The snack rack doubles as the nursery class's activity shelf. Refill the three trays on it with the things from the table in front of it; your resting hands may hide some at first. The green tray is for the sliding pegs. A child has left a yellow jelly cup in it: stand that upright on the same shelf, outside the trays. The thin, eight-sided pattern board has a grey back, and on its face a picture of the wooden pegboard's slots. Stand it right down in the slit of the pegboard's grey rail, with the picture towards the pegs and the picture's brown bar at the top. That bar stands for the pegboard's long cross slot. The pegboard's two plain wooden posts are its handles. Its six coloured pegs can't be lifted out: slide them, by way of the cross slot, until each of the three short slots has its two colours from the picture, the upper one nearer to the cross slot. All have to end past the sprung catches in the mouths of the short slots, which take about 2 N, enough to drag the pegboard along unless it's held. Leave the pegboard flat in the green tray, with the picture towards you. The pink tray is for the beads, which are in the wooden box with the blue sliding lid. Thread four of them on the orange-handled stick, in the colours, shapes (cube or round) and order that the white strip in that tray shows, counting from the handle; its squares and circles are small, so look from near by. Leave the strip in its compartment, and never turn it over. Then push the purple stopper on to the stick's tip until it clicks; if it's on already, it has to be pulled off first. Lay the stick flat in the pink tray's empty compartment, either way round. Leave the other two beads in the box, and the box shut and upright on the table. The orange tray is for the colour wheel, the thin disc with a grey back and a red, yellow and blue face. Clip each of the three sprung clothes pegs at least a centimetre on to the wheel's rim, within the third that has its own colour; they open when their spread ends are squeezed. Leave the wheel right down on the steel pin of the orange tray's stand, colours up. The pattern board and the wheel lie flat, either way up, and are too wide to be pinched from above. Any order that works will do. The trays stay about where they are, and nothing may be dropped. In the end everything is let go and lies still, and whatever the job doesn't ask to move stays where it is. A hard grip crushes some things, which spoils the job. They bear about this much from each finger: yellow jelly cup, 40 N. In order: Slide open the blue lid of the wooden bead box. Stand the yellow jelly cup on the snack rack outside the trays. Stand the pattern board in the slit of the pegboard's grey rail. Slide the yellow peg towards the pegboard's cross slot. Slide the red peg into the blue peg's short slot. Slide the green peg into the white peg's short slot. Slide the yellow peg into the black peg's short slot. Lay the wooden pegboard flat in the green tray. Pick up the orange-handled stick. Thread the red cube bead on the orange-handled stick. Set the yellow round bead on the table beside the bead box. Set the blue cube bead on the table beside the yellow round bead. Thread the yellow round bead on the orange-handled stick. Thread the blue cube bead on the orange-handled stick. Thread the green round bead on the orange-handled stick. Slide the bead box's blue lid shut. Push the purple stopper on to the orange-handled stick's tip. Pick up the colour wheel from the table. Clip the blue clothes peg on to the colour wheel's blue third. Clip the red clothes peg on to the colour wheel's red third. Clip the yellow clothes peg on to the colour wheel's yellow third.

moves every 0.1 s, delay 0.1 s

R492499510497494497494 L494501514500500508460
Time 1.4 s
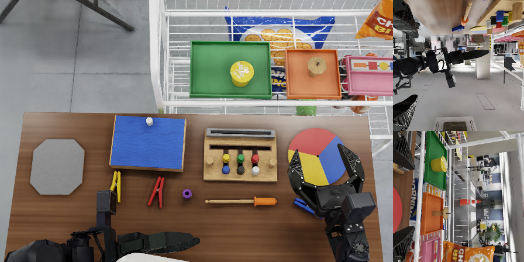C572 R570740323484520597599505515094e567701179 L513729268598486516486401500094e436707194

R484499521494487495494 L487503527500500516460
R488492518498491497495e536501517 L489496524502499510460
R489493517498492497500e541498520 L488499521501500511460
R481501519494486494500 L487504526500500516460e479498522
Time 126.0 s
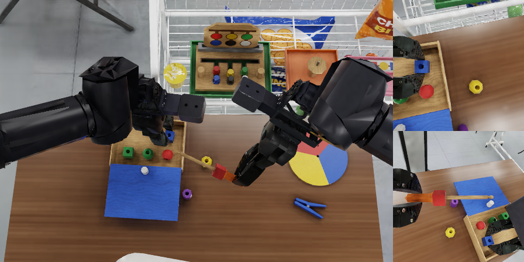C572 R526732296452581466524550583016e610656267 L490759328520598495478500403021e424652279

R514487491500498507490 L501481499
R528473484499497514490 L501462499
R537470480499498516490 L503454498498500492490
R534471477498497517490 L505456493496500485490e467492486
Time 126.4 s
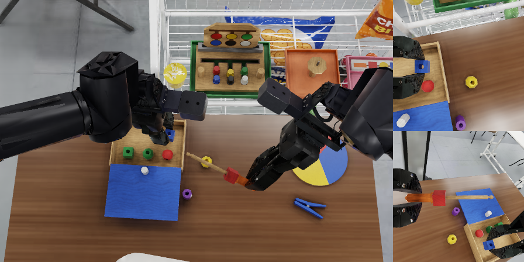C572 R533724292442573464515553584016e618652259 L491750326522597494477499403021e420648279

R520484486499498509490 L502465489495498484490e466501482
R506498496 L505472487495499483490
R497499498 L505476486494500482490
L503476487493499482490
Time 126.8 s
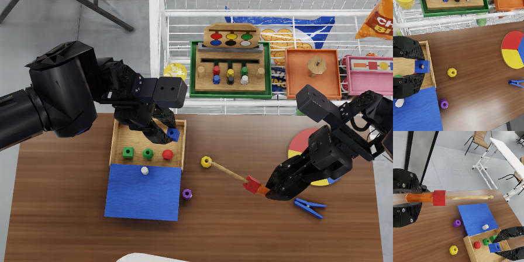C572 R540719287435566462507555583016e626649249 L494736321545588487476497403021e408647273

L503476487494499483490
L503476488494499483490
L504476487494499483490
L503477487494499483490
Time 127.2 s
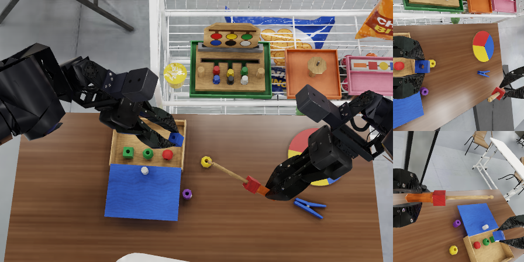C572 R540719287435566462507555584016e626649249 L496725316565573479475494403021e400650267

L503477487494499483490
L503477487494499483490
L504477487494499482490
L504477487493499482490e494517486
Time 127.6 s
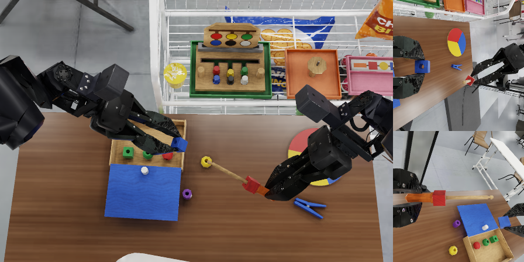C572 R539719287435566462507555584016e626649249 L498714310581552473474492404021e396654261

L503479487494499484490
L503481490495499487490
L502485491496500490490
L505491493498500492490
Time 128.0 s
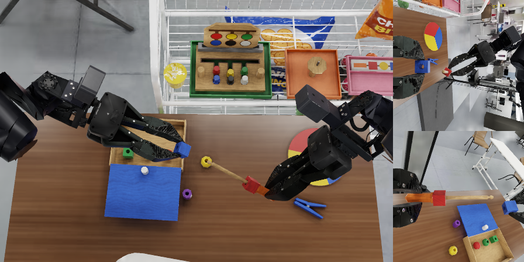C572 R539719287435566462507555584016e626649249 L500706305590531470473489404021e394659257

L506496494498500494490
L506497495498500496490
L506496496499500497490
L506496496499500496490
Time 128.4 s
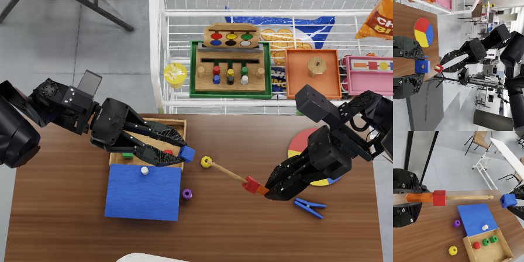C572 R539719287435566462507555584016e626649249 L502704302592523470472488405021e394661256

L506497496499500496490
L506498496499500497490
L505497498
L503497499
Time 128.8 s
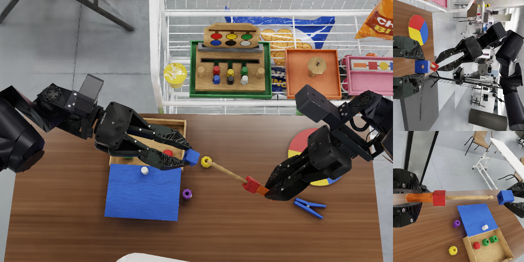C572 R539719287435566462507555584016e626649249 L504703300593519469471488405021e394663255

L501498500
hold
hold
R507500487 L502507501501499504490
R514500474 L503516500502498509490
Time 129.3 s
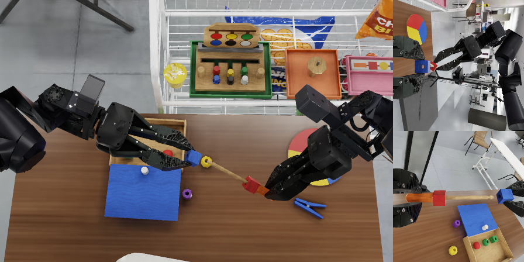C572 R540719286435566462507554584016e627648247 L505703300593520470472488405021e394662256

R519502467 L503518499503499511490
R518501466 L503518499503499512490
R518501466 L503517499503499512490
R518501467 L503517499503499511490
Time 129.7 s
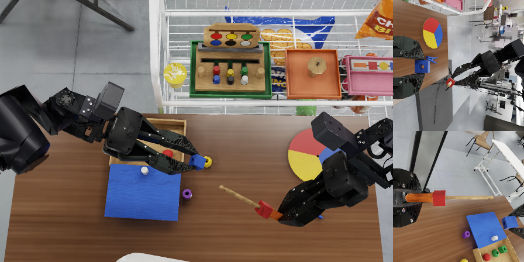C572 R546718274435566463507554584016e632644237 L507711300589535473476487404021e394660257

R511501480 L503521500504498514490
R504501493 L505525499504498517490
L507523498504499517490
L507523498504499516490
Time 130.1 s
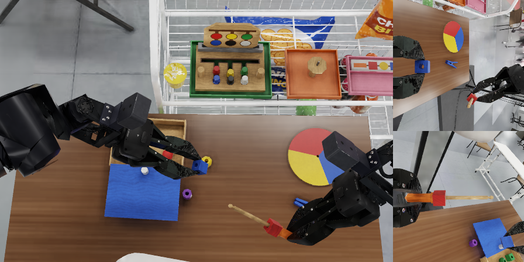C572 R549719267435566462507555584016e635640230 L509721300580556479482488402021e395657259

L507523498505499516490e513500513
L507524498505499517490e517501516
L508523498504499517490
L508523498504499517490
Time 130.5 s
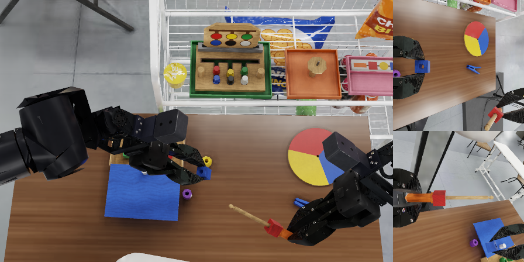C572 R549719267435566462507555584016e635640230 L510732300564576486488491401021e401656265

L508523498504499516490
L509524497504499516490
L508525497504499517490
L509525497503499517490
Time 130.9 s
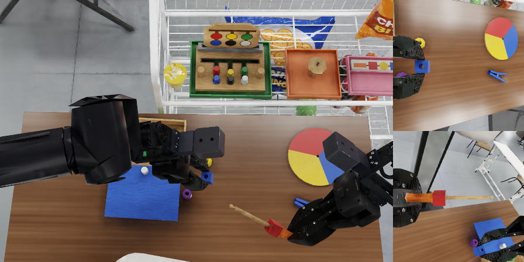C572 R549719267435566462507555584016e635640230 L512743299543590493493496400021e414657274

L509528497503499516490
L509531496503499515490
L506529495501499508490
L504525496
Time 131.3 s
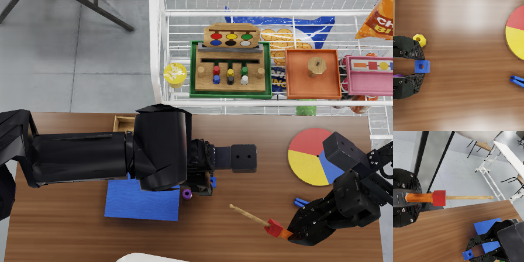C572 R549719267435566462507555584016e635640230 L515755299522597499496500400021e431661279

L498516500500500501514
L500506499500500501513
L501500500500500500511
L500500500500500500505
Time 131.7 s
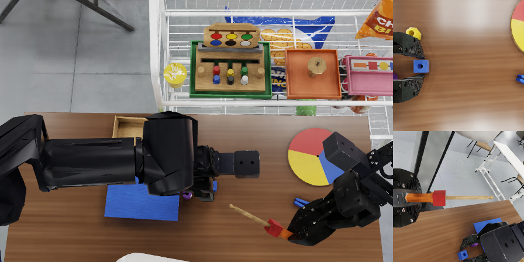C572 R549719267435566462507555584016e635640230 L515760298521598499496500400030e434663278

L500485501
L499470502
L498470515501500494500
L495480522500500491500
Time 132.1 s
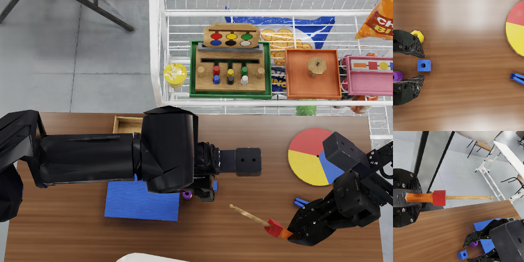C572 R549719267435566462507555584016e635640230 L516753299523597499495500400033e433660279

L488488523500499494500e477484498
L493493513501499497500
L494496511501499497500
L497497511500500495500
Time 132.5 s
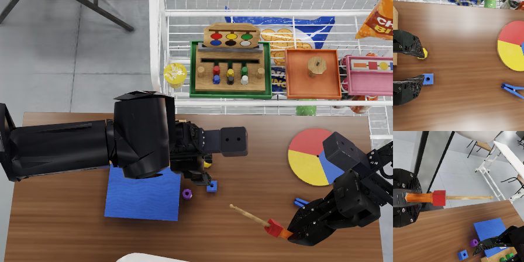C572 R549719267435566462507555584016e635640230 L514748305531595499496500400033e425655279

L494498513500499496500
L494498511500499497500
L496498509500500497500
L496499509
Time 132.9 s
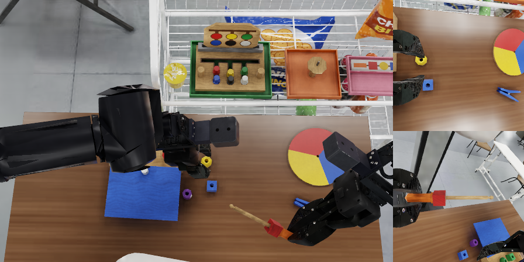C572 R549719267435566462507555584016e635640230 L513746309537593498496500400033e421655278

L495499508500499498500
L496498508500500497500
L496500506
L497501503
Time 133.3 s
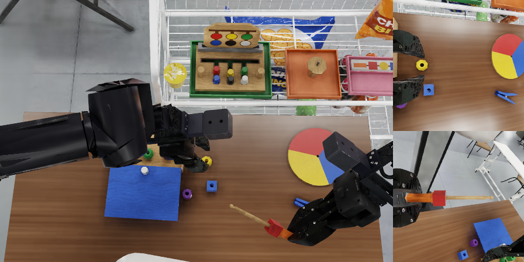C572 R549719267435566462507555584016e635640230 L512746312540591498496500400033e419654277

hold
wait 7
L501510500500506500500
L502521501500513500500
L500532499500509500500
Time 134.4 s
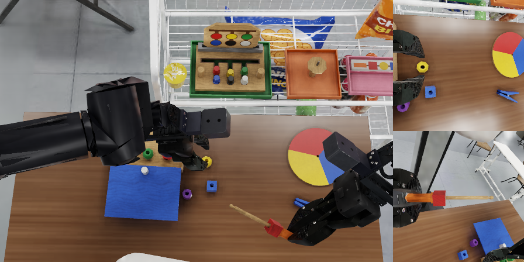C572 R549719267435566462507555584016e635640230 L512748313541591496489500401033e420655277

L500536499
L500525496
L502510496
L503503500
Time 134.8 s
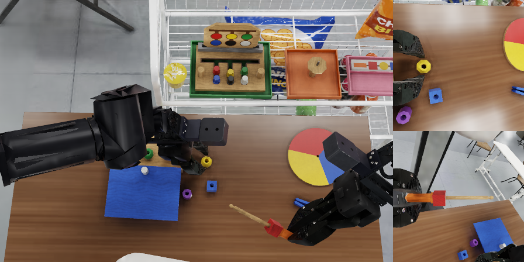C572 R549719267435566462507555584016e635640230 L512759313540591494485500401033e422659277

L502502499500500500467
L502501499500500500467
L502501499500500500476
L502501499500501500478
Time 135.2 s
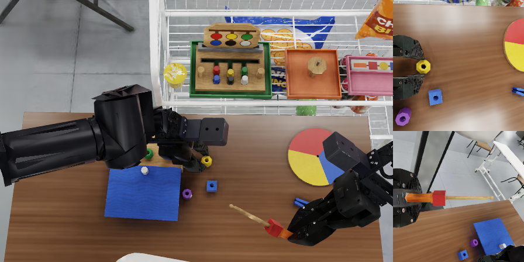C572 R549719267435566462507555584016e635640230 L512759313540591494485500401023e423659277

L502501498500500500478
L501501498500500500478
R498495514495503499490 L501488498
R495490527491505497490 L500476498
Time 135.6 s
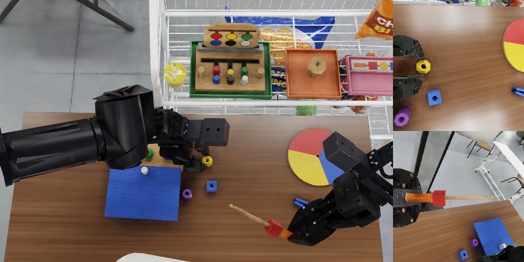C572 R549719267435565461508556582016e634641232 L512759313540591494485500401023e423659277

R493486536491505497490 L500467503500500499490
R495490524495503498490 L500478504
R498496510 L500476501498500494490e485498494
L499469495494500489490e476500489
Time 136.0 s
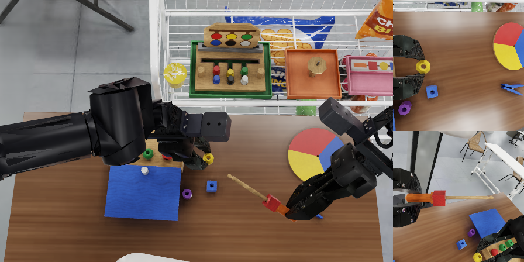C572 R548715277435564459514564576016e631644241 L513749312542590492484499401023e420655277

L497474500496499491490
L498477497495499489490
L501473492493500485490
L497473495492499484490
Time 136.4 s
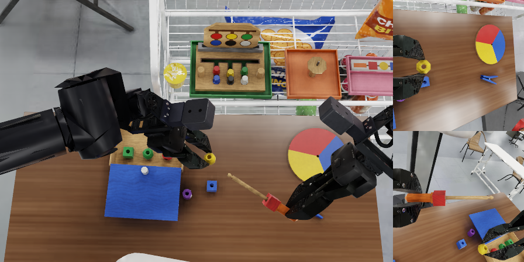C572 R548715277435564459514564576016e631644241 L513738309556581484483493402023e412655273

L498473495491499484490
L497474495491498484490
L497474495492499484490
L497475494492499484490
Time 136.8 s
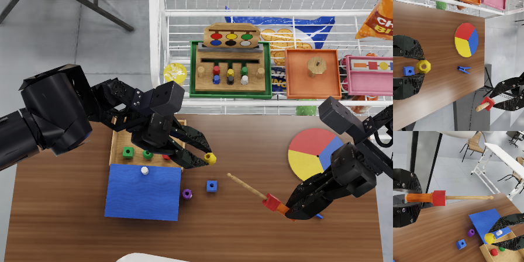C572 R548715277435564459514564576016e631644241 L513726306574563474480484403023e405658268

L498475494491499484490
L498475494491499485490
L498475495492499485490
L498473494492499484490e496516488
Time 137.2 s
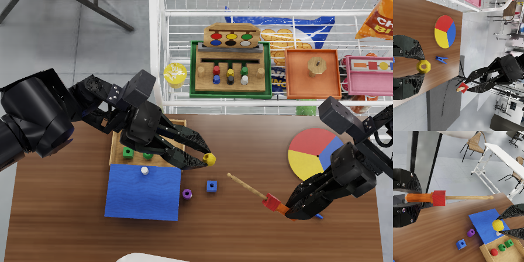C572 R548715277435564459514564576016e631644241 L512715303586540467476476406023e402662263

L497474494491499484490e498517488
L498476494492499485490
L498481495494499488490
L499484496495500490490
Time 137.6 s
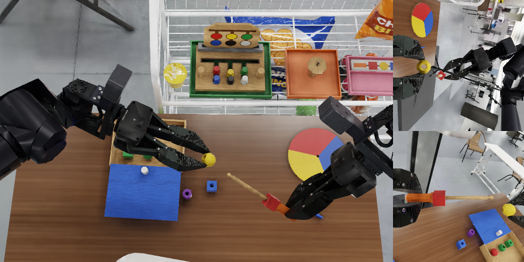C572 R548715277435564459514564576016e631644241 L512705300592517464470470409023e401667259

L499491499497500494490
L503494498498500496490
L506494496498500496490
L506494495498500496490
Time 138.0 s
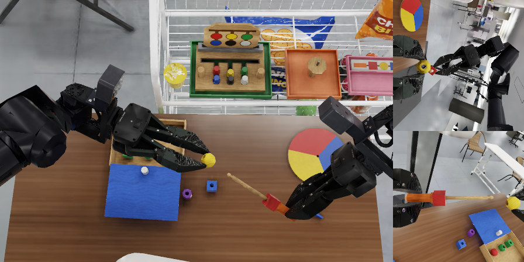C572 R548715277435564459514564576016e631644241 L512701299593507464468468411023e401669258

L506495495498500496490
L506495496499500496490
L506495496499500497490
L505495497499500497490
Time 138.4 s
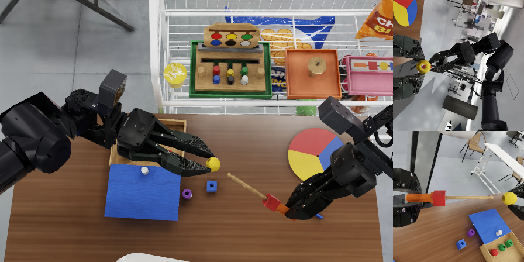C572 R548715277435564459514564576016e631644241 L514700297593501464466467412023e402671257

L503496498
L501498499
hold
L500498501
